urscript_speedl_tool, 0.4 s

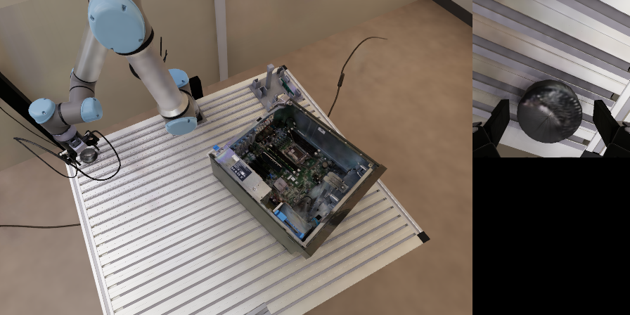R -617 981 520, 0 100 0, -64 0 -77, 87. Camera 997, 0 89 46, 100 0 0

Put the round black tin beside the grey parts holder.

speedl(in_tool([0.000, 0.000, 0.005, 0.00, 0.00, 0.00]), a=5)
rq_move(1)
